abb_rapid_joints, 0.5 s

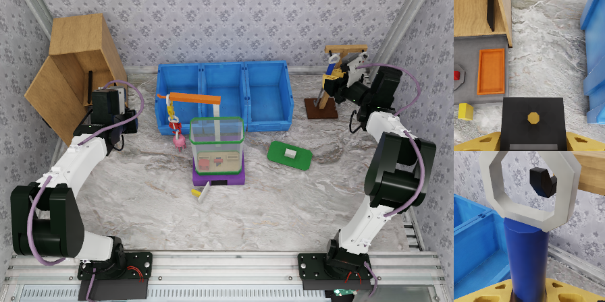R joints -16 105 69 19 -52 -15, 509 -308 228, 77 60 -19, 62 -79 1, 16. L joints -4 82 55 -16 -7 -6, 403 307 165, 72 9 -68, 11 -99 -2, 34. Camera -153 -5 943, 49 0 -87, 0 -100 0
T_ROB_R: MoveAbsJ [-15.7,105.3,69.3,18.7,-51.9,-14.6], vmax, fine, tool0;
T_ROB_R: g_MoveTo 15.9;
T_ROB_L: MoveAbsJ [-3.6,82.2,55.1,-16.2,-6.7,-5.7], vmax, fine, tool0;
T_ROB_L: g_MoveTo 33.8;

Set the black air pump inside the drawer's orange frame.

T_ROB_R: g_MoveTo 0.0;
T_ROB_L: MoveAbsJ [4.0,99.1,60.7,0.9,-0.7,-1.5], vmax, fine, tool0;
T_ROB_L: g_MoveTo 27.3;
